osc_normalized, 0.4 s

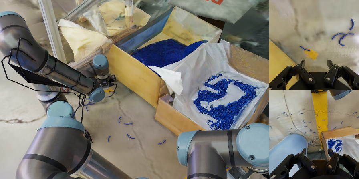R 376 -365 437, 49 0 -87, 2 100 1, 88. L 321 510 38, 14 33 -93, -93 37 -1, 87. Camera -83 -413 1086, 38 56 -74, 82 -57 0

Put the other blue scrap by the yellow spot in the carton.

[0.000, 0.000, 0.000, 0.000, 0.000, 0.000, -1.00, 0.017, -0.065, -0.003, 0.005, -0.014, -0.441, -0.99]
